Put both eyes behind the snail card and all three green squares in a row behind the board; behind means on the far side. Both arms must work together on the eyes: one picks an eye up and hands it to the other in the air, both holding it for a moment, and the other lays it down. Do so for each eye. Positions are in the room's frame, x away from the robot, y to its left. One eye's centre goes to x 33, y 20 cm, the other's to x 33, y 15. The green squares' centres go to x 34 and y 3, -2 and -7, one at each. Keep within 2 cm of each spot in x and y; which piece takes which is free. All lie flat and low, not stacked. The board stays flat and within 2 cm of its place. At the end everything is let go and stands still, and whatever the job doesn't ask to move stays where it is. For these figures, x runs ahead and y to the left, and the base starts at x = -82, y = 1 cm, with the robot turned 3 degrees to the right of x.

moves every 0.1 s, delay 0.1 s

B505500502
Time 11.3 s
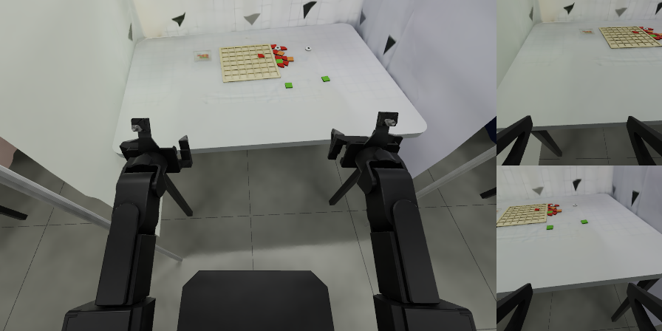C560 R564609334502533594600502497099e572609214 L447613334498538593600499502099e438609213

L501498501 B510500502
L501498501 B515500502
B519499501
B520499501
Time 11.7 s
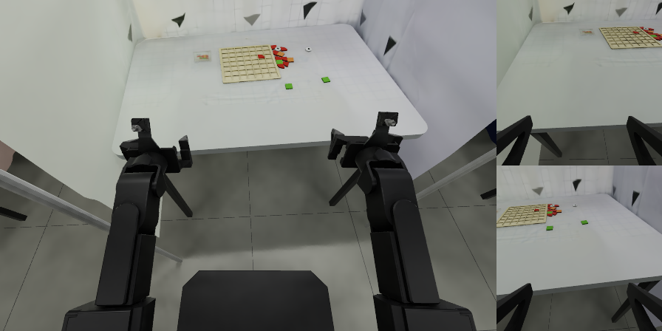C561 R563609336501533594600502498099e572609215 L447613334497538593600499503099e439609214

B520499502
B520499502
B520499502
B520499502
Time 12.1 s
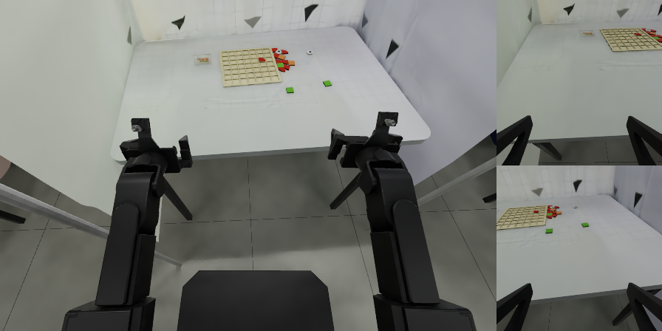C560 R567609342502533594600502497099e575609221 L450613341498538593600499503099e442609220

B520499501
B520499501
B520499502
B521499502
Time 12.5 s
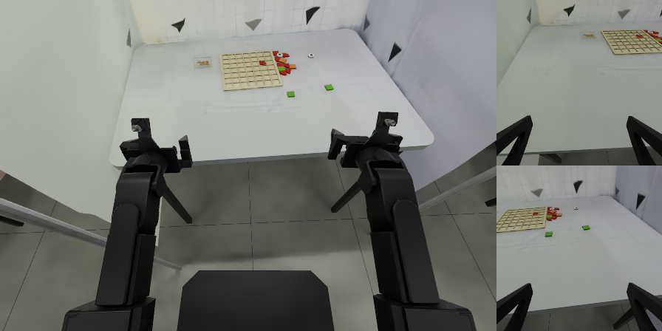C560 R565608338502533594600502497099e573608217 L448612337498538593600499502099e439608217

B521499502
B521499502
B520499502
B520499502
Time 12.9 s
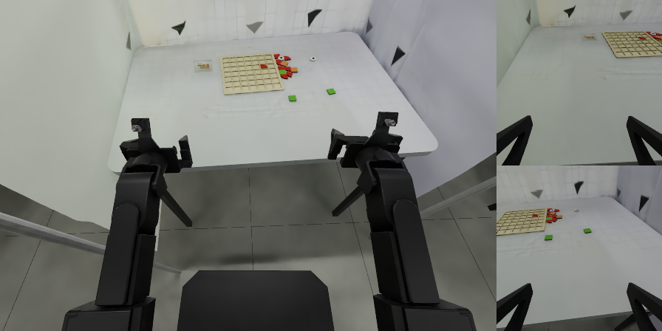C559 R565608340503533594600502496099e572608219 L448612340499538593600499502099e439608219

B520499502
B520499502
B520499502
B520499501
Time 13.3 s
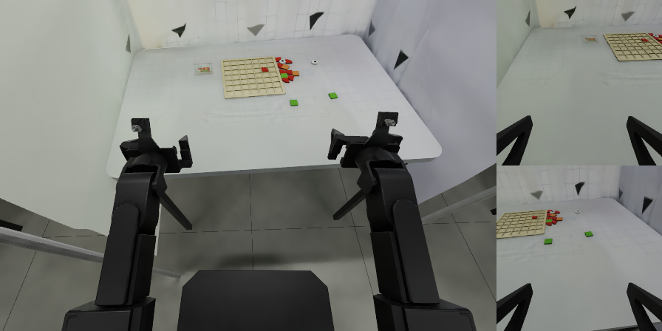C560 R566609338501533594600502498099e575609218 L449613336497538593600499504099e442609216

B520499501
B520499501
B520499502
B521499502
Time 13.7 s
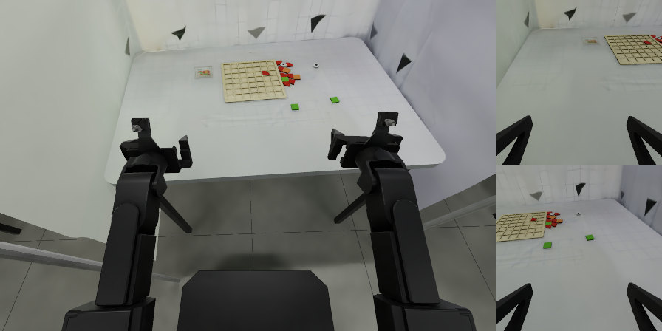C560 R562608339501533594600502498099e572608218 L445612336497538593600499504099e438608216

B521499502
B521499502
B520499502
B520499502
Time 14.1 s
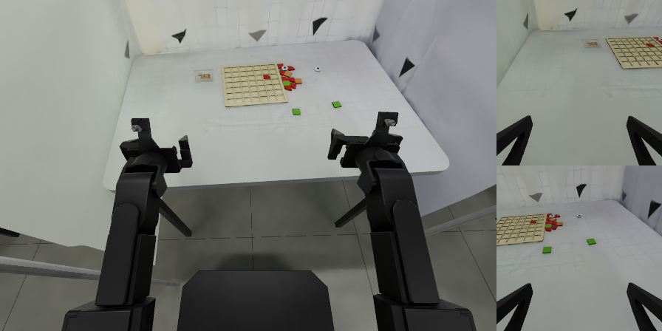C560 R564607334502533594600502497099e573607213 L448611333498538593600499503099e439607213

B520499502
B520499502
B520499502
B520499502
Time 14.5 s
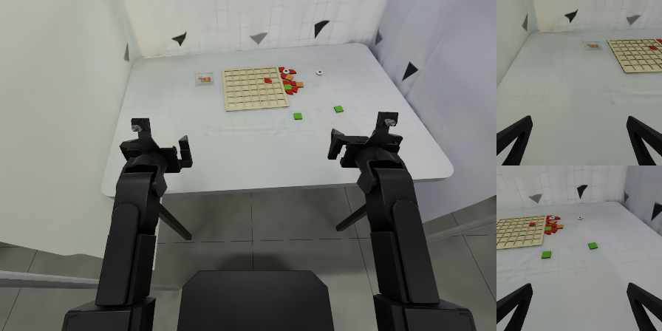C560 R565608338502533594600502497099e573608217 L448612337498538593600499502099e440608217

B520499501
B520499502
B520499502
B520499502
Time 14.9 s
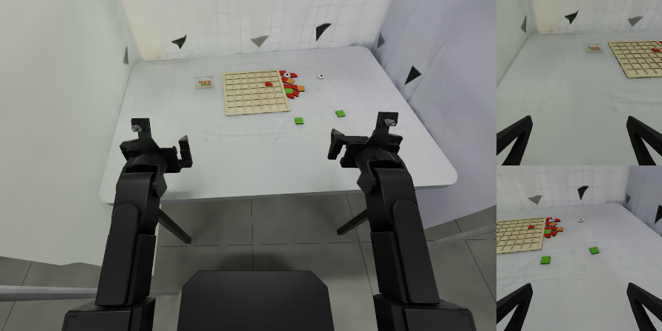C559 R561609341502533594600502497099e570609220 L445613340498538593600499502099e436609220

B520499502
B521499502
B521499502
B521499501
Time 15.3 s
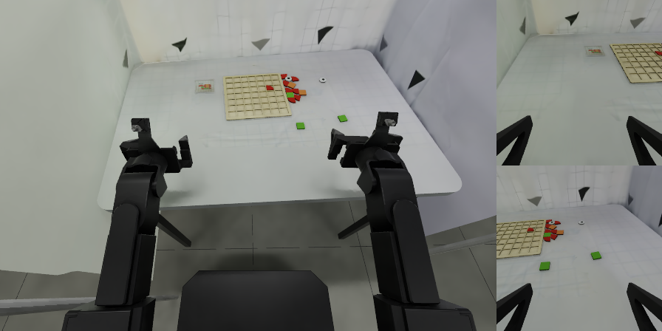C560 R564607337502533594600502497099e572607217 L448611337498538593600499502099e439607216

B520499501
B520500502
B520500502
B520500502
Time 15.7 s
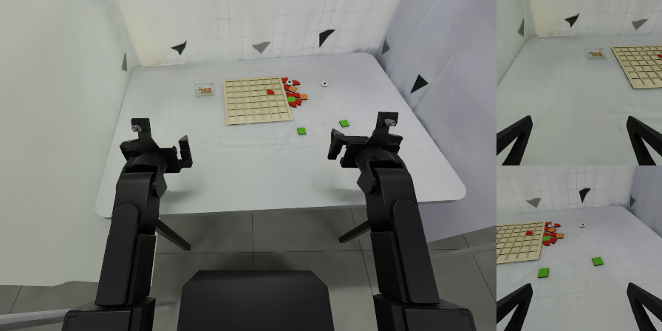C560 R565606338502533594600502498099e574606217 L449610336498538593600499503099e441606216

B520500502
B520500502
B520500502
B520500502
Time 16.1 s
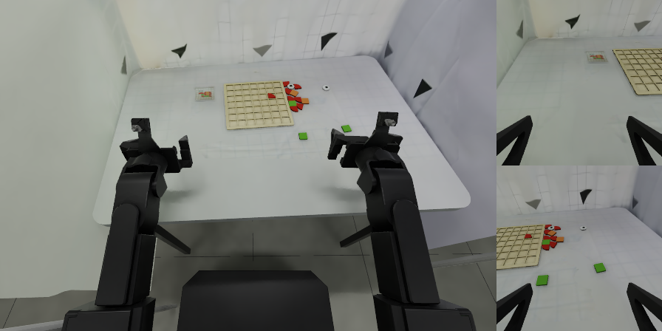C560 R564608338502533594600502497099e572608218 L447612338498538593600499502099e438608217

B521500502
B521500501
B521500501
B520500502
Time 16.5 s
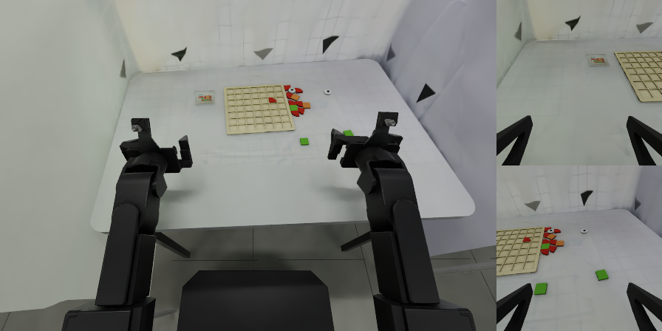C560 R563610338501533594600502498099e573610217 L447614336497538593600499503099e439610215

B520501502
B520501502
B520501502
B520500502
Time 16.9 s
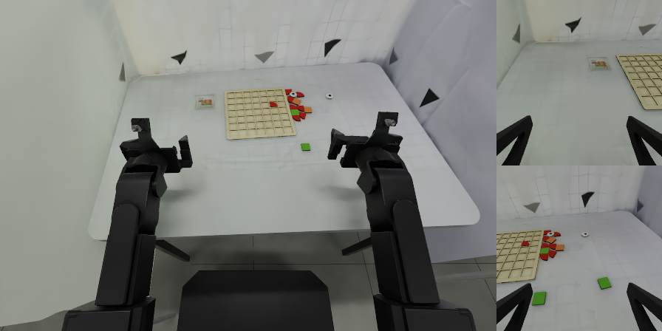C560 R570609333502533594600502497099e578609213 L453613333498538593600499503099e445609212

B520500502
B520500501
B520500501
B521501502
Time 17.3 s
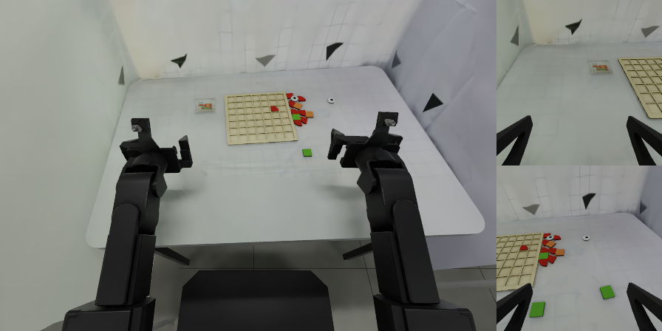C560 R565609339502533594600502497099e574609218 L449613338498538593600499503099e440609217

B521501502
B521501502
B521500502
B520500502
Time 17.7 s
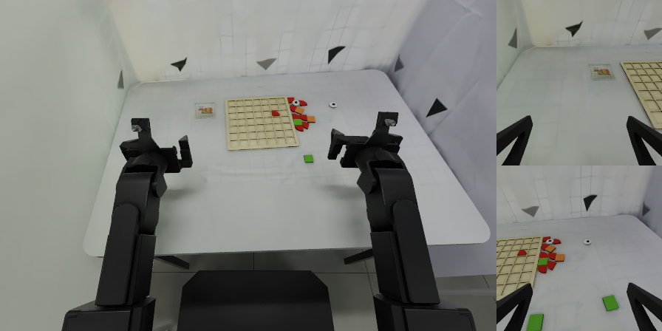C560 R563609338501533594600502498099e573609217 L447613336497538593600499504099e440609215

B520500502
B520500501
B520501502
B520501502
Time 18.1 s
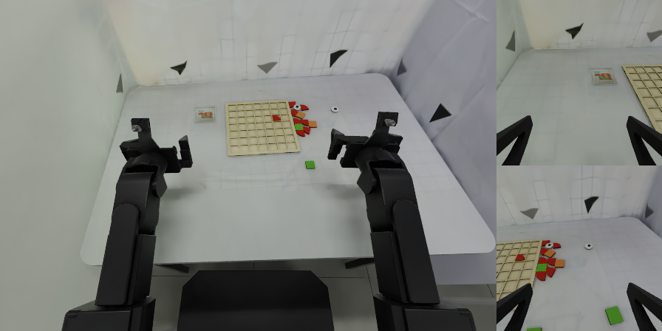C560 R566603336503533594600502496099e573603216 L449607337499538593600499501099e439603216

B520501502
B520500502
B520500502
B520500502
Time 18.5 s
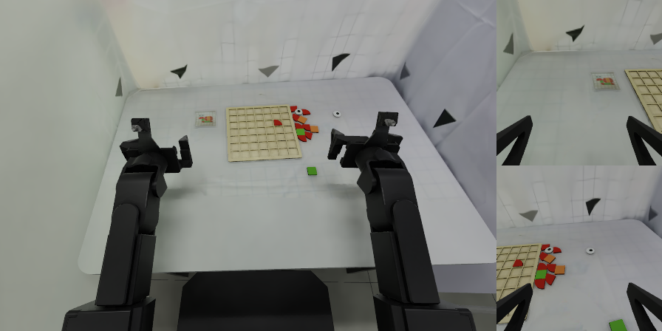C560 R561612340502533594600502498099e570612219 L445616339498538593600499503099e437613218

B521500501
B521501502
B521501502
B521501502
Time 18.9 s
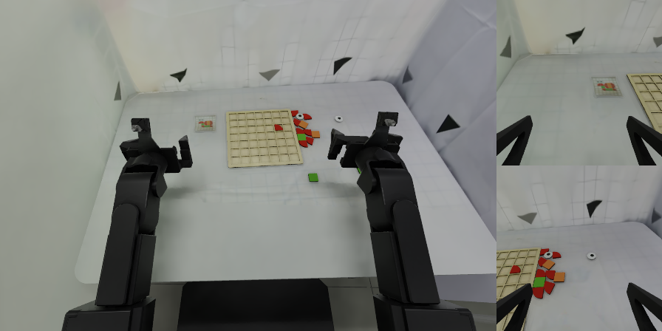C560 R564606338502533594600502497099e573606218 L448610338498538593600499503099e439606217

B520500502
B520500501
B520500501
B520500502
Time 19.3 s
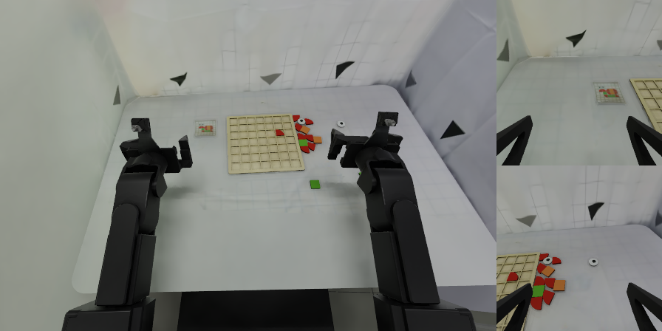C560 R563610337503533594600502496099e571610217 L447614338499538593600499502099e437610217

B520501502
B520501502
B520501502
B520500502
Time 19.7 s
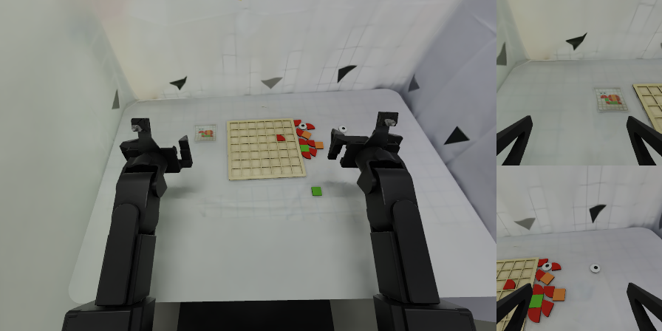C560 R564609337501533594600502498099e574609216 L447613335497538593600499503099e440609215

B520500502
B521500502
B521500502
B521501502
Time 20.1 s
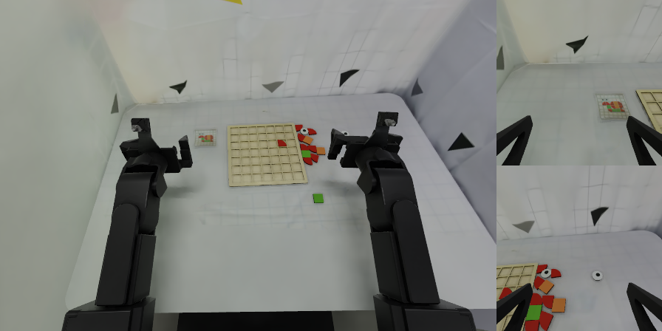C560 R565609338502533594600502497099e573609217 L448613337498538593600499503099e440609216

B516501501
B510501500
B505501500
hold
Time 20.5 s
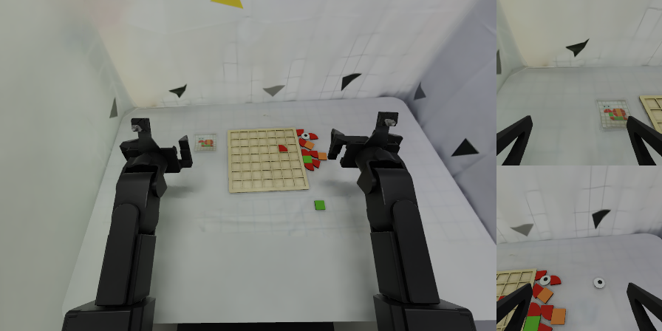C560 R564607339502533594600502497099e572607218 L447611338498538593600499502099e439607218

hold
hold
R503506505495498499500
R507511510491496498500
R516519522482493496500
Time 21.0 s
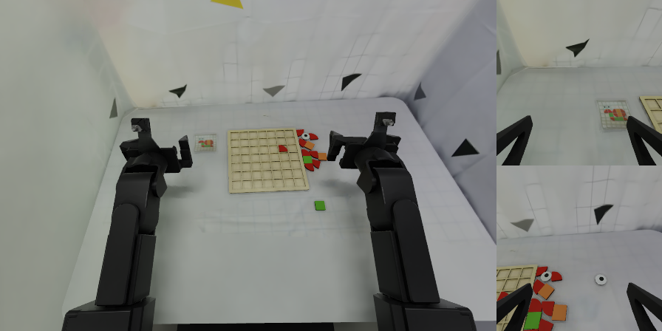C560 R564609339500538593600502499099e574606220 L447611338498538593600499502099e439607218

R522529529474490494500
R527536535472489492460
R527544534470488493460
R519545523469488494474
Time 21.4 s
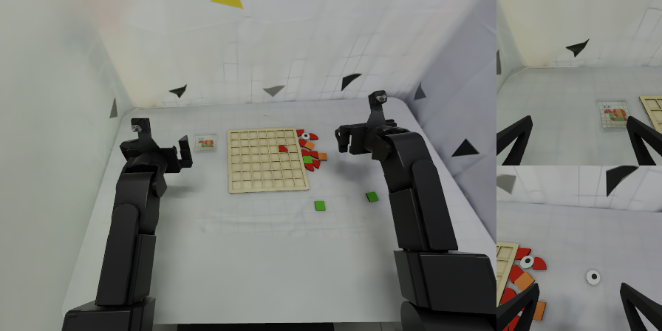C560 R571621351489572568598498519064e587601241 L447611338498538593600499502099e439607218

R516540513468489493494
R507529505474491495500
R505521503480494496500
R504516500489497497500
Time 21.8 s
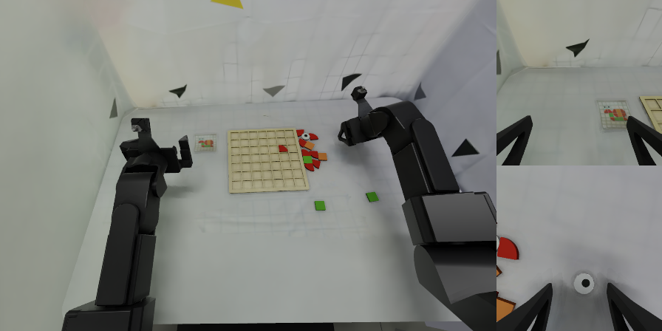C560 R574632354488592536594500533057e593594258 L447611338498538593600499502099e439607218

R505513500496499499500
R504508498
R504504499
R503502499
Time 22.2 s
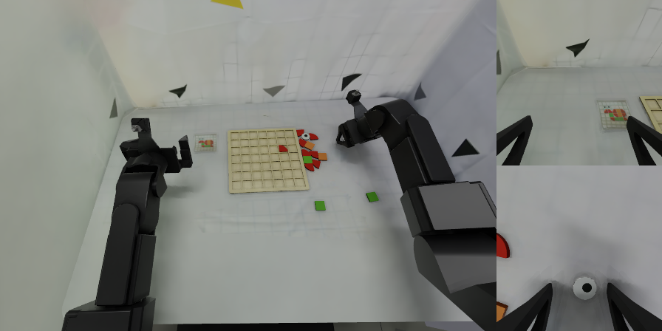C560 R574635354488594533594501534057e593592261 L447611338498538593600499502099e439607218

R503502499
R503502499
R503502499
R503502499
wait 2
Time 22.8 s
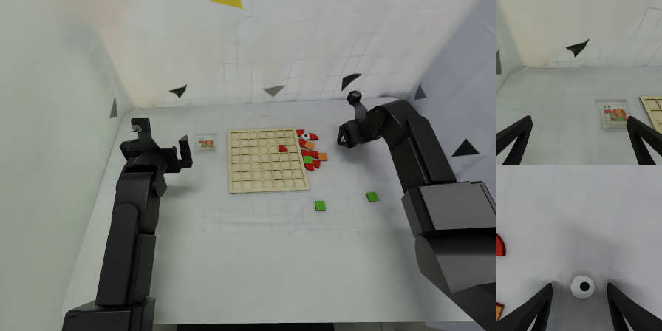C560 R575636354488594532594500534057e594592261 L447611338498538593600499502099e439607218

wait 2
R500502501
R501505501
R501505501500500499489
R501504500499500499489
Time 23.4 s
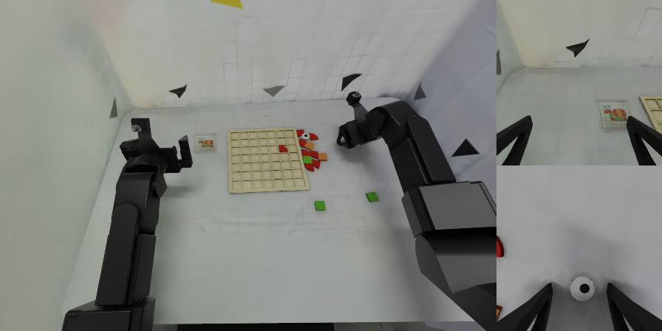C560 R575636354488594533594500534055e594592261 L447611338498538593600499502099e439607218

R500504499499500500494
R501504499
R501504499499501500467
R501504499499501500467
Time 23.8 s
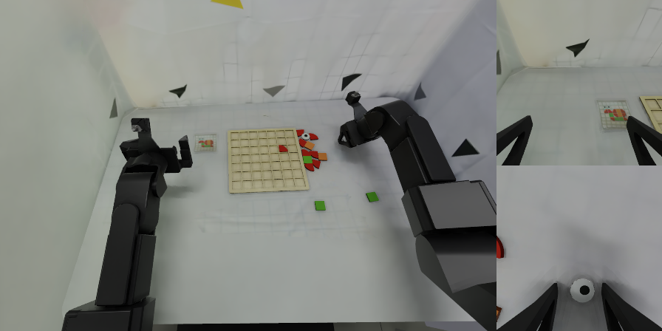C560 R574636355488594533594500535033e594592261 L447611338498538593600499502099e439607218

R501503498499501500480
R500500499500501500491
R500500499499501500491
R500500499500501500491
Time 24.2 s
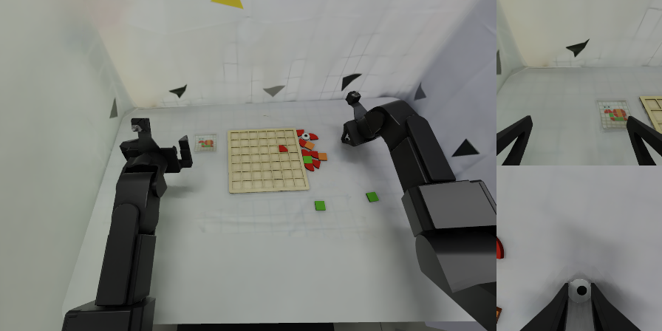C560 R575636354488594533594500534023e594592261 L447611338498538593600499502099e439607218

hold
hold
R499494499
R499488499
R489479498
